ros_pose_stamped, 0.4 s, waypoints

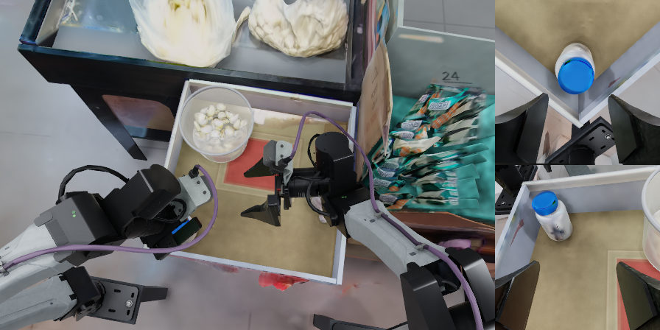R 256 9 124, -15 97 -20, 97 11 -20, 86. L 165 149 143, 30 -32 -90, -74 -68 0, 67. Camera 74 -20 857, 31 5 -95, 17 -99 0
right_pose: {position: {x: 0.2560, y: 0.0094, z: 0.1242}, orientation: {x: -0.562, y: -0.532, z: -0.360, w: 0.521}}
right_gripper: {position: 0.0861}
left_pose: {position: {x: 0.1651, y: 0.1491, z: 0.1432}, orientation: {x: 0.892, y: -0.392, z: 0.206, w: 0.089}}
left_gripper: {position: 0.0672}

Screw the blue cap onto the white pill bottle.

right_gripper: {position: 0.0869}
left_pose: {position: {x: 0.1614, y: 0.1537, z: 0.1589}, orientation: {x: 0.894, y: -0.393, z: 0.199, w: 0.085}}
left_gripper: {position: 0.0683}
